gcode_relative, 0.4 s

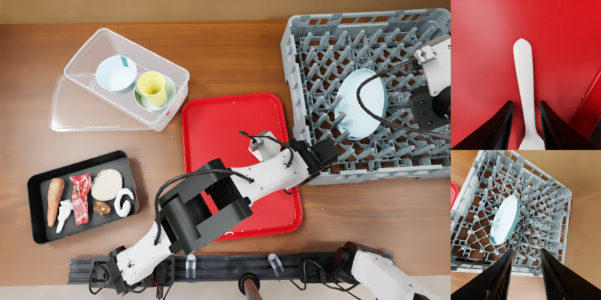R 318 -346 321, 61 -18 -77, 26 -87 42, 35. L 260 -95 19, 30 18 -94, 53 -85 1, 34. Camera 65 29 789, 30 -1 -95, -2 -100 0

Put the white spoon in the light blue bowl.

T1 G91 G1 X0.0 Y0.0 Z0.0 A0.0 B0.0 C0.0 S35.7
T2 G91 G1 X-0.2 Y-0.3 Z0.0 A0.0 B0.0 C0.0 S0.0
